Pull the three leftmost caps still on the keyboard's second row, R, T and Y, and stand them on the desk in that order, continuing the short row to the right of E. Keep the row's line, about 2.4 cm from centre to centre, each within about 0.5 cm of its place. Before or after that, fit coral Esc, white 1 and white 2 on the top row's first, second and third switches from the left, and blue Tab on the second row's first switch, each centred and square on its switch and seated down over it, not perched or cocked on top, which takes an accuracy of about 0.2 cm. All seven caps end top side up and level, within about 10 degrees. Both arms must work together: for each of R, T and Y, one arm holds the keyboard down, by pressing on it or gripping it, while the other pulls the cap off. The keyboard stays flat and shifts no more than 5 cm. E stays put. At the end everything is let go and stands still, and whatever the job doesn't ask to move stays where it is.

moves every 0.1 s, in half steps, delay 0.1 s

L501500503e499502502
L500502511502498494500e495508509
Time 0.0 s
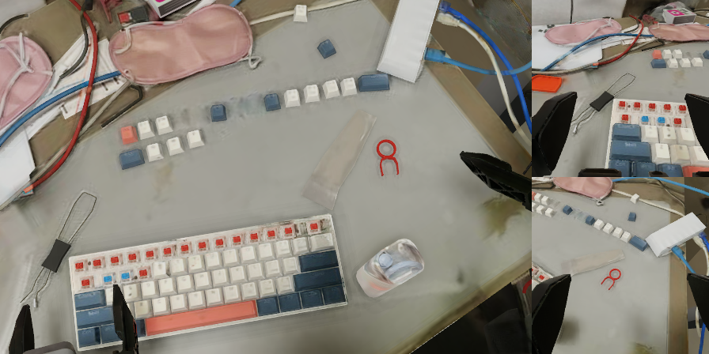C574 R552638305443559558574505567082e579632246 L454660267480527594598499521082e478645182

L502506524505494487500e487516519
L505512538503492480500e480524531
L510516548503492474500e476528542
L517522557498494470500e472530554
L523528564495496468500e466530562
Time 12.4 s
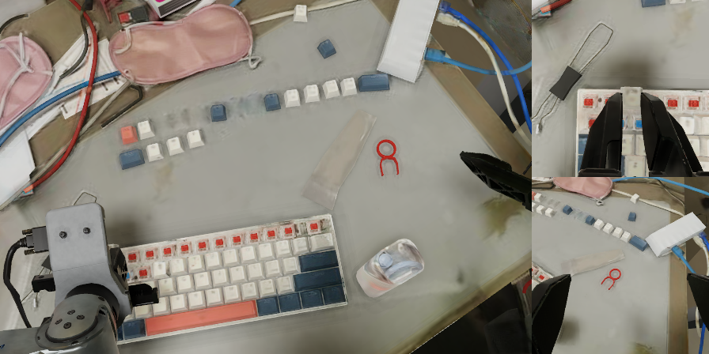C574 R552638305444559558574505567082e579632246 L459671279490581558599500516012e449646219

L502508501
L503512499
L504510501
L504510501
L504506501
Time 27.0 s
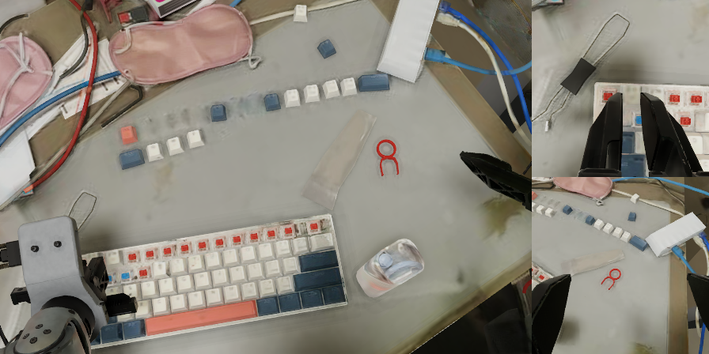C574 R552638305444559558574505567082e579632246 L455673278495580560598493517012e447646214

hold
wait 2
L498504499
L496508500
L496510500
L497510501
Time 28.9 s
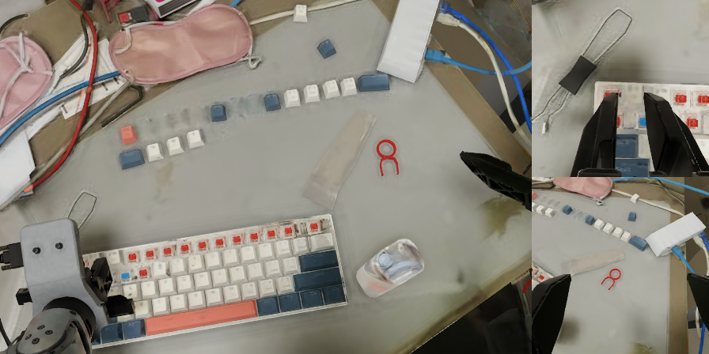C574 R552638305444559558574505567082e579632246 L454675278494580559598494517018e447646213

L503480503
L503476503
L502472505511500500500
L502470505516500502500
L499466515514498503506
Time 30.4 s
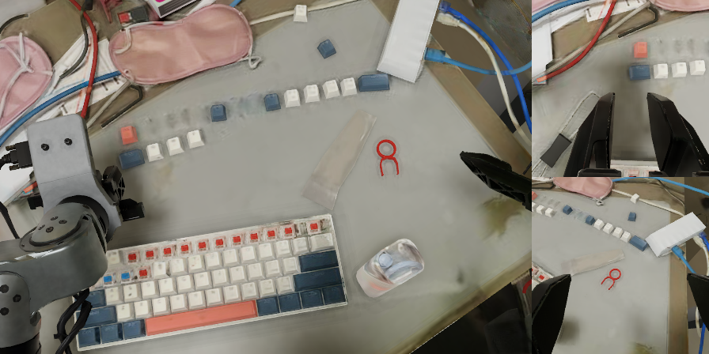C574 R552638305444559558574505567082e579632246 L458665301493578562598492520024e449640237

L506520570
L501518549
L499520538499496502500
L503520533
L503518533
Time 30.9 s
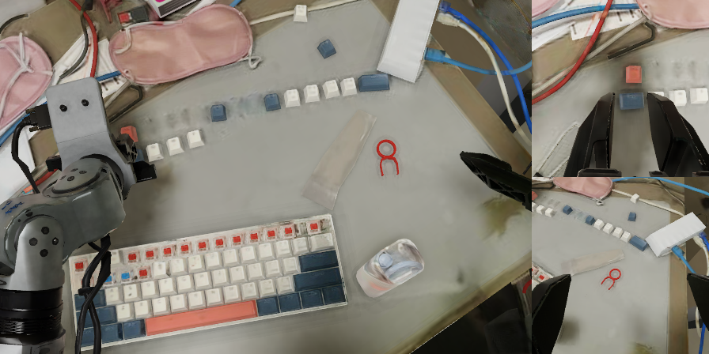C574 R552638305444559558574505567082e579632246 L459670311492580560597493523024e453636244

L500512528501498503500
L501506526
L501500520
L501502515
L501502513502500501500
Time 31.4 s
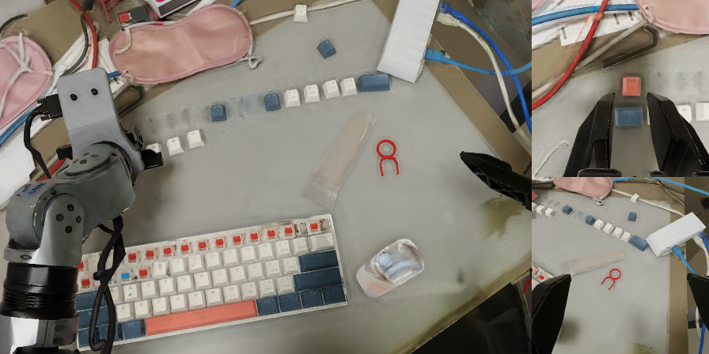C574 R552638305444559558574505567082e579632246 L459674314491581559597494524024e455635247

L503502516
L502502518
L503500516
L501494513
L502488511
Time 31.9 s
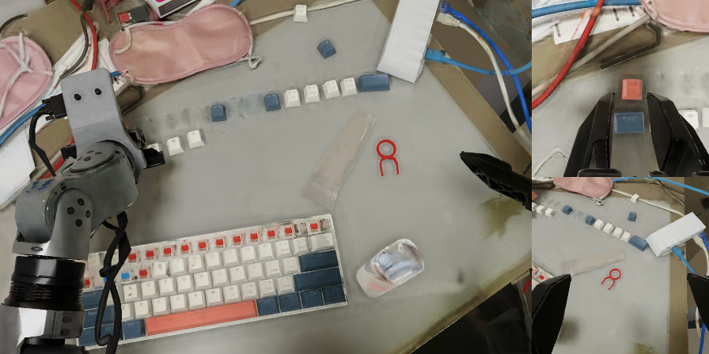C574 R552638305444559558574505567082e579632246 L459677315491581558597493525024e456634248

L505486510
L505486510
L505486510
L503488510
L502492507
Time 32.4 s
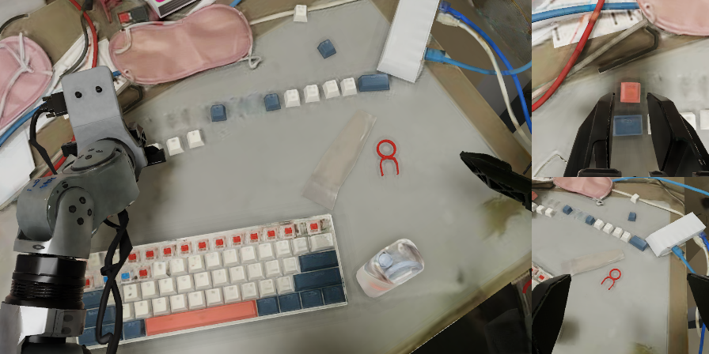C574 R552638305444559558574505567082e579632246 L459676316491580559597494524024e456634248

L501496503
hold
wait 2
L501510503
L500520504
L499522504
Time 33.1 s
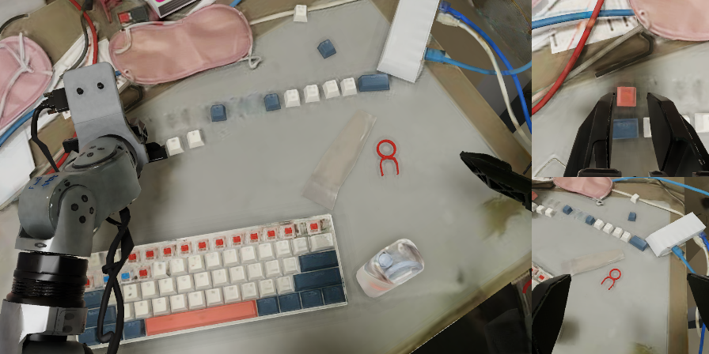C574 R552638305444559558574505567082e579632246 L460677317491580560597493523024e456634248

L497516503
L497512501
L497512501
L497512501
L498514499
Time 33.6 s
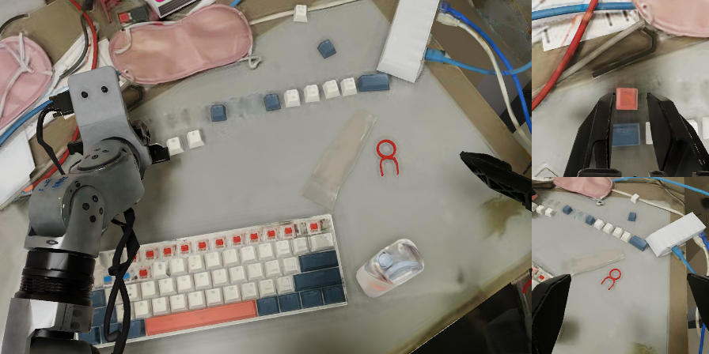C574 R552638305444559558574505567082e579632246 L460680318491580560597493524024e457634249

L496510499
L496506499
L497504497
L497504497
L497502497
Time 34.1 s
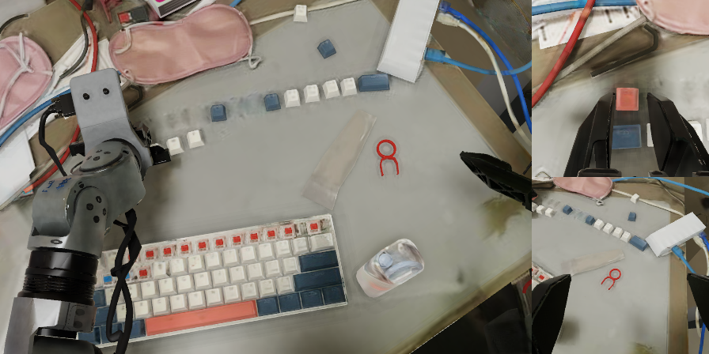C574 R552638305444559558574505567082e579632246 L460680318491580560597493524024e458634249

hold
hold
hold
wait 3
L500500500500500500482
L500500500500500500482
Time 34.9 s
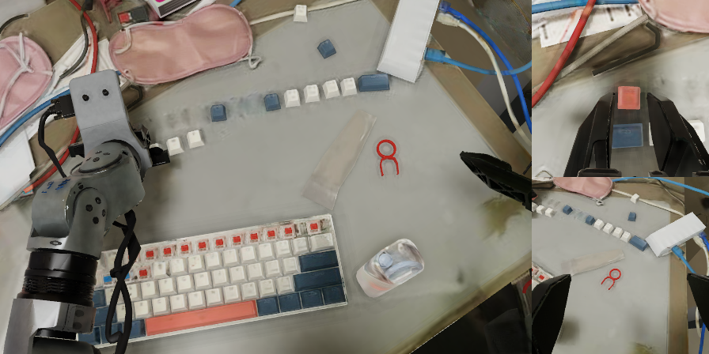C574 R552638305444559558574505567082e579632246 L460680317491580560597493524014e457634249

L500500500500500500491
L500500500500500500494
L500500500500500500494
L500500500500500500494
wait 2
L500496500
L500492500
L502484501
L501478503
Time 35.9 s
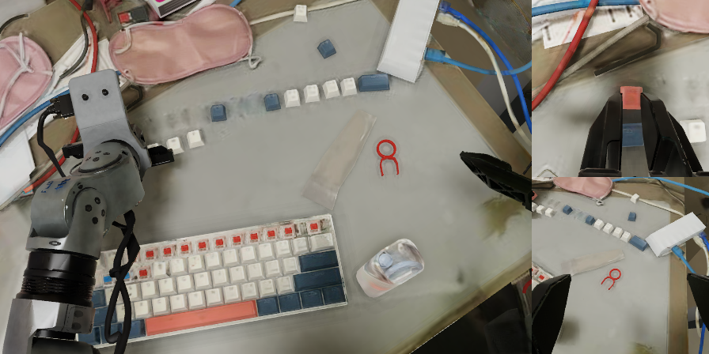C574 R552638305444559558574505567082e579632246 L459680317490580559597495524012e457634249

L503468503
L503460503
L500458494
L497460484
L492460463501504496490
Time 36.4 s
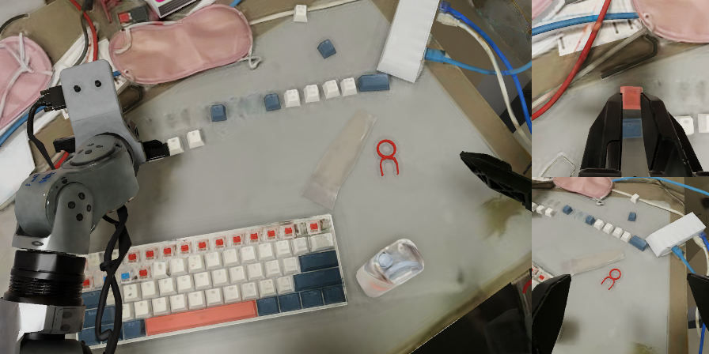C574 R552638305444559558574505567082e579632246 L458673316489580559597496524012e455634246

L487464444500506496490
L481464423501506496490
L482466410503508497490
L476476402505508498490
L476480404506508496490
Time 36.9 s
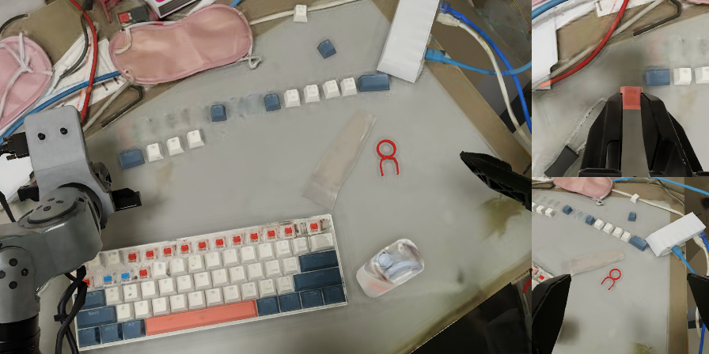C574 R552638305444559558574505567082e579632246 L452669297491581558598496521012e447639234

L479488418506506496490
L484494432506506496490
L489500453505506498490
L491504467
L493504485
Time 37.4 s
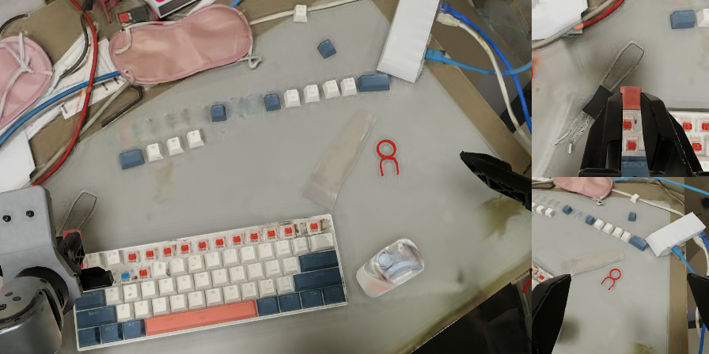C574 R552638305444559558574505567082e579632246 L449669282496580560598493516012e443642220

L492502493
L494500498
L494500498
L494502498
L494502498
L494502498
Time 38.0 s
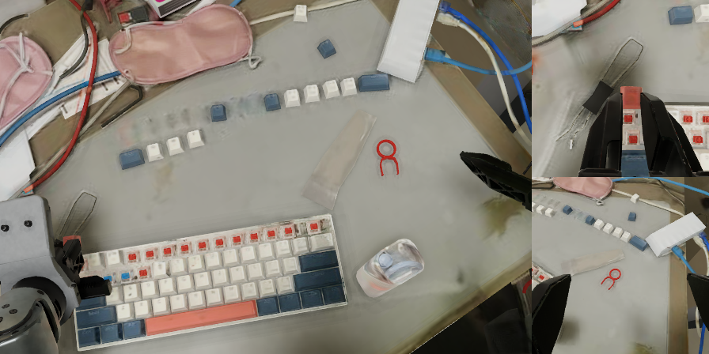C574 R552638305444559558574505567082e579632246 L449669282496580560598493516012e443642218

L496502499
hold
hold
hold
L502504488
L507508475
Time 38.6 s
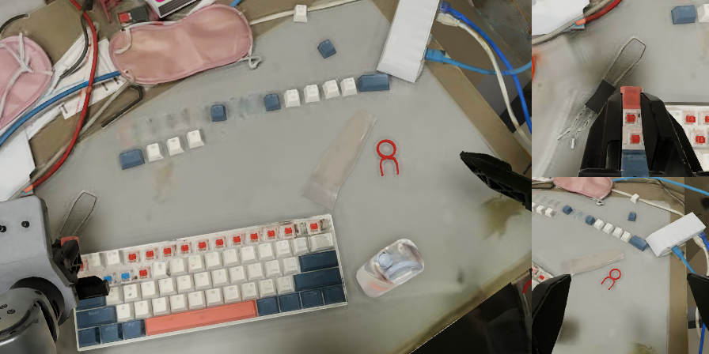C574 R552638305444559558574505567082e579632246 L448670281495580559598493517012e443642217

L507508475
L506504485
L503506497
L502508501
L503506503
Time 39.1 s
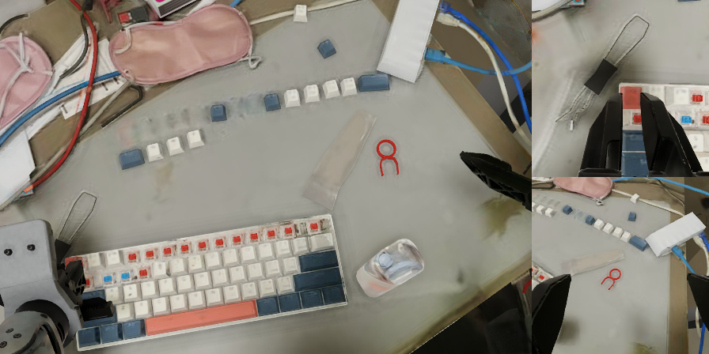C574 R552638305444559558574505567082e579632246 L449672277495580560598493517012e444643212

L506508502
L508504501
L506504500
L506502500
L506500502
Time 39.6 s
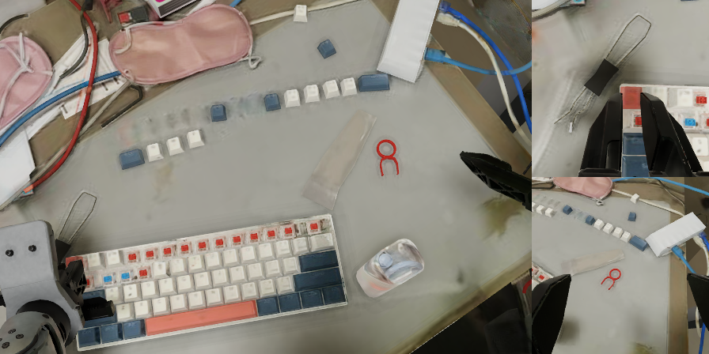C574 R552638305444559558574505567082e579632246 L449673277495580560598494517012e444644212

L506500500
L506500500
L504500501
hold
hold
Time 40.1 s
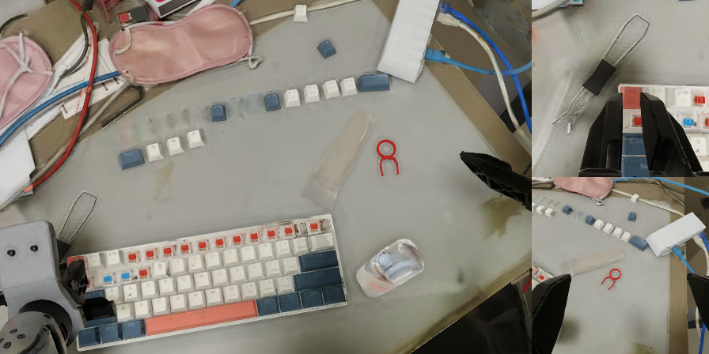C574 R552638305444559558574505567082e579632246 L449673277495580560598493517012e444644212

hold
hold
L500502500
L500506500
L500508500
L500510500
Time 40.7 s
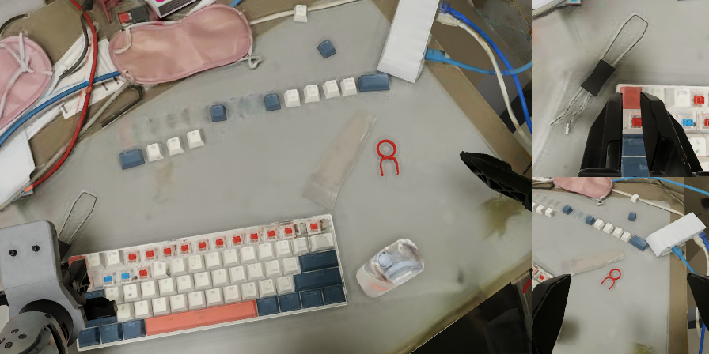C574 R552638305444559558574505567082e579632246 L450674277495580560598493517012e444644212

L498506499
L498504499
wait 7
L497502497
L497502497498500499514
L496502499498500499506
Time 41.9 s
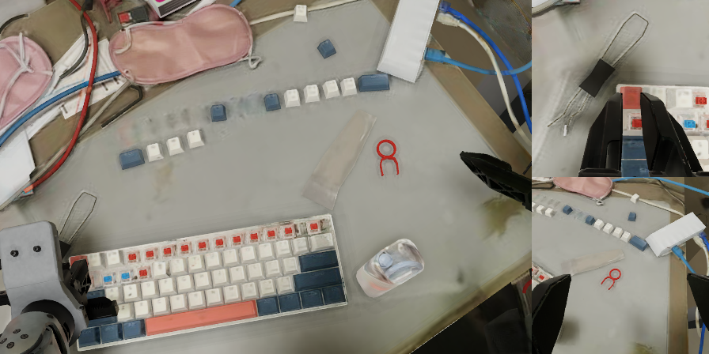C574 R552638305444559558574505567082e579632246 L449674277496580560598493517014e445644212

L498500499
L499494502
L501488503
L503484503
L505480504
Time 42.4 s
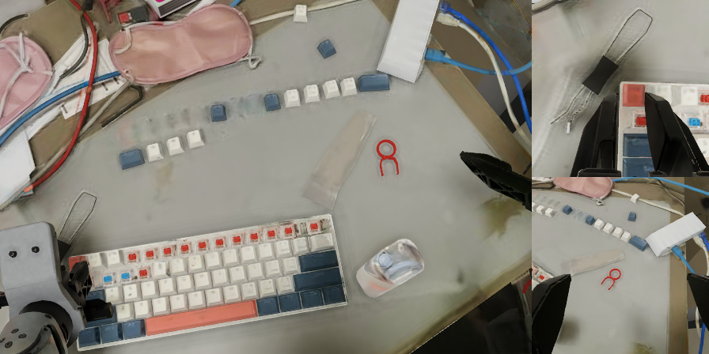C574 R552638305444559558574505567082e579632246 L449674277495580559598494517019e444644212

L506478502
L505474504511500500500
L504472506516500502500
L505468515514496503511
L506464524508496503511
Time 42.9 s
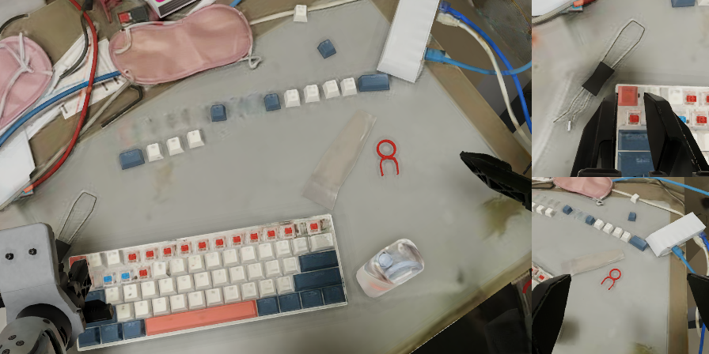C574 R552638305444559558574505567082e579632246 L449669278493577564598495518022e444643214

L516464542500494500507
L527474555494494498500
L533490567492494499500
L535506568490494498500
L528512562491494501500
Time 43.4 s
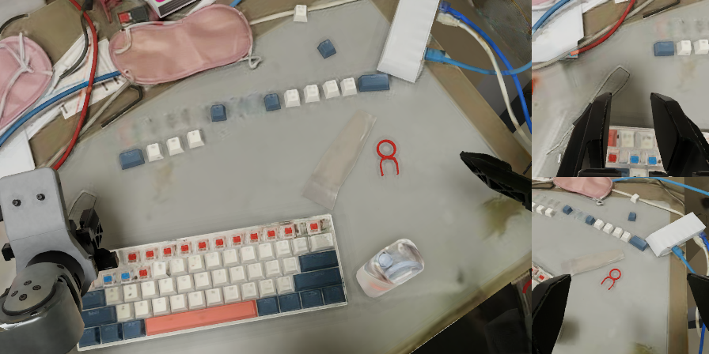C574 R552638305444559558574505567082e579632246 L454663291490576564598495521029e446642227

L522522561492492504500
L520530561492494504500
L519530558494494504500
L511520538497496503500
L509520529499496504500
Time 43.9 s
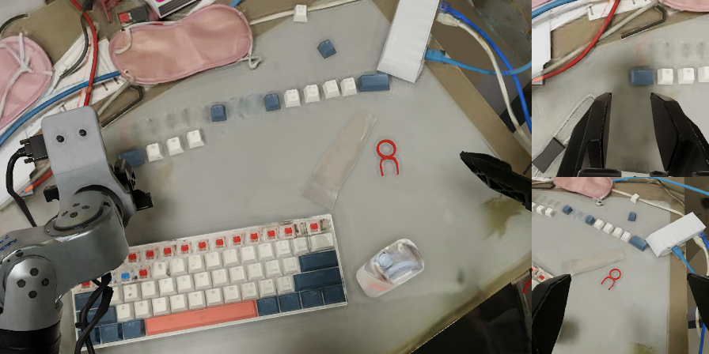C574 R552638305444559558574505567082e579632246 L459668303486579559596498526029e452640238

L508520524
L510520525499498502500
L509514522
L509510521
L507504515
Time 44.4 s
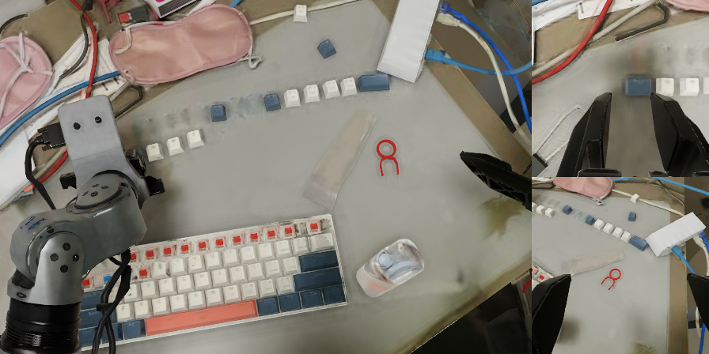C574 R552638305444559558574505567082e579632246 L459673307484580557596499529029e454640241

L508504514501500503500
L508504514
L508506514501498503500
L508506514
L508500514
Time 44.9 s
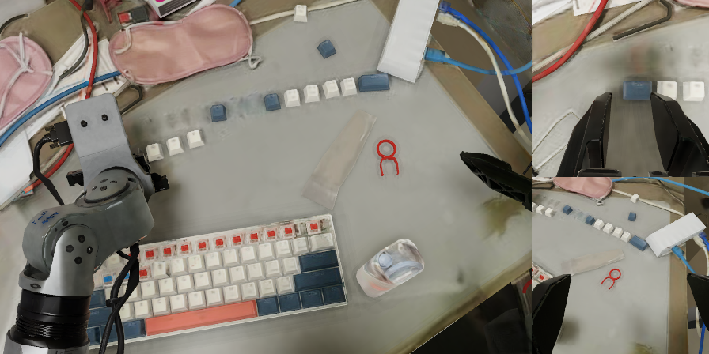C574 R552638305444559558574505567082e579632246 L460676308482581556595500530029e455640242

L505496510
L505492508
L507490509
L507490509
L507492509
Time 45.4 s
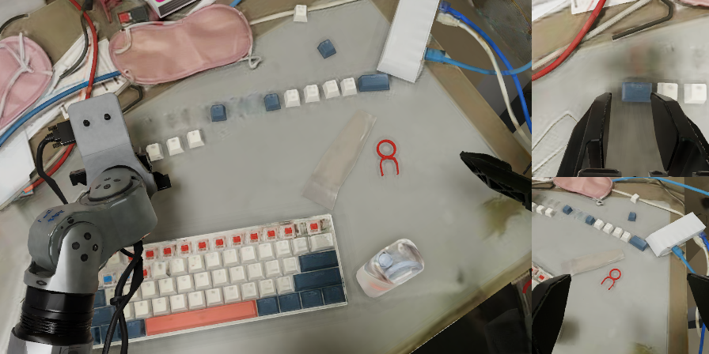C574 R552638305444559558574505567082e579632246 L460676308482581556595500530029e456640243

L504494506
L503496503
L501496503
L502498501
hold
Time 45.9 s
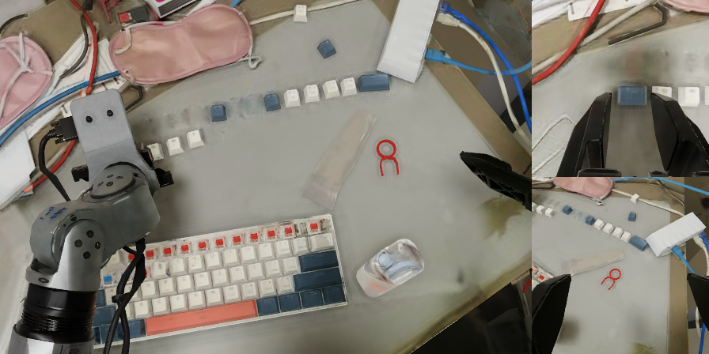C574 R552638305444559558574505567082e579632246 L460675309482580557595500530029e456639243

hold
L501510503
L502520505
L499524504
L497520501
L496516500
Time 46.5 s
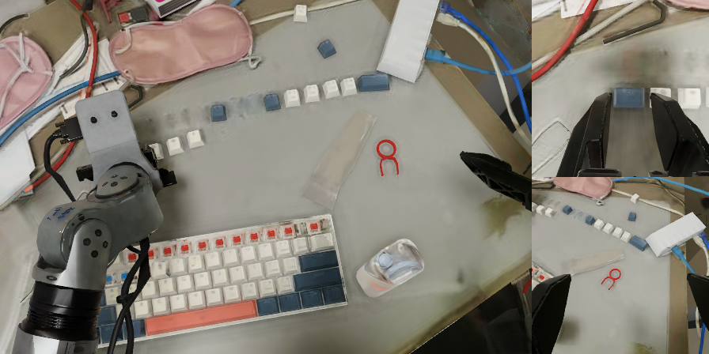C574 R552638305444559558574505567082e579632246 L461678310482580558596500529029e457640243

L496516499
L497518497
L499516497
L499510497
L499506497
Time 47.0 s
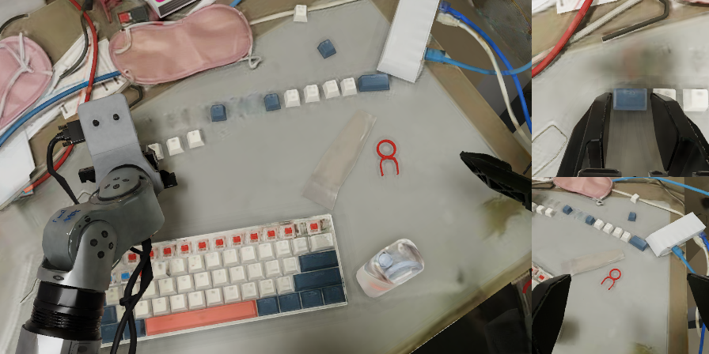C574 R552638305444559558574505567082e579632246 L461680310482580558596500530029e457640243

L497506497
L497506497
L499506497
L497504497
hold
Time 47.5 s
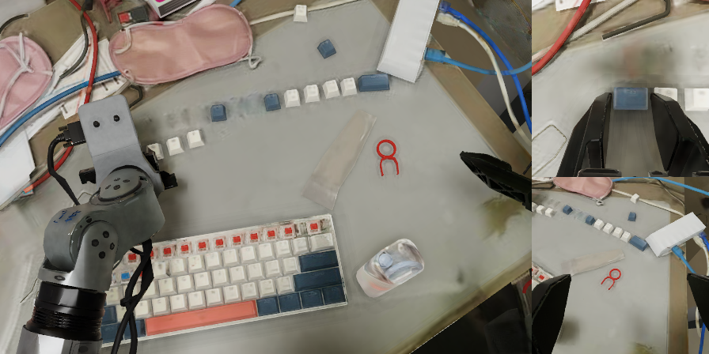C574 R552638305444559558574505567082e579632246 L461681310482580557595500530029e457640243

hold
hold
hold
L499498502500498500483
L500498500500498500483
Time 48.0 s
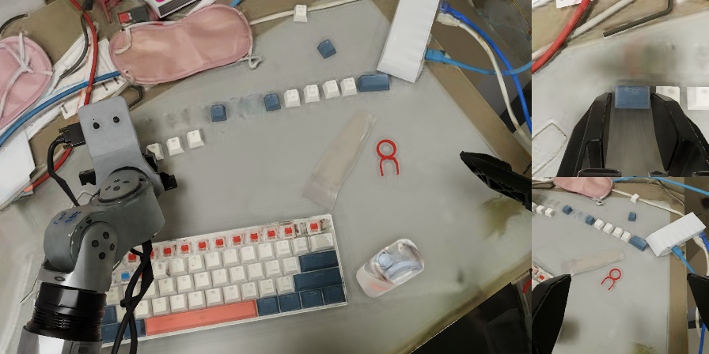C574 R552638305444559558574505567082e579632246 L461681310482580557595500530023e457640243

L502498501500500500489
L501498503500500500489
L501498503500500500489
hold
hold
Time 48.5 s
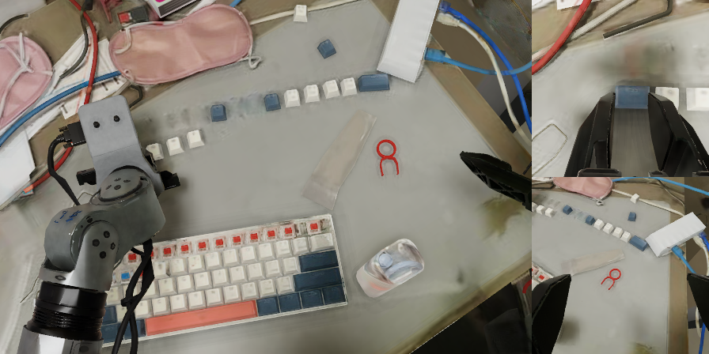C574 R552638305444559558574505567082e579632246 L461681310482580557595500530023e457640243

L500496500
L500492500
L500484500
L502476501
L502468501
L500462500
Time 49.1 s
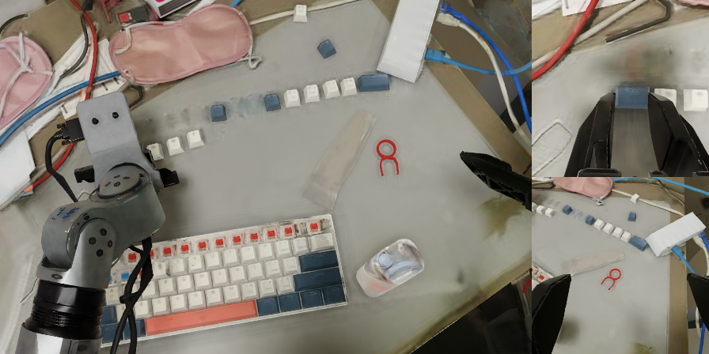C574 R552638305444559558574505567082e579632246 L461677310481580557595501530023e457640243

L497462490501502498490
L495464479501504498490
L491466456501506498490
L489468438501510498490
L484470415501512498490
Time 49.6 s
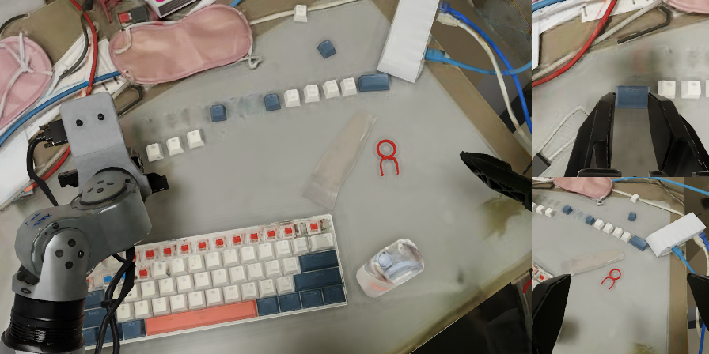C574 R552638305444559558574505567082e579632246 L458671303482580557596502529023e453641238

L483472402503512499490
L481480395503512499490
L480486397503512497490
L484494411503512497490
L487500425503510499490
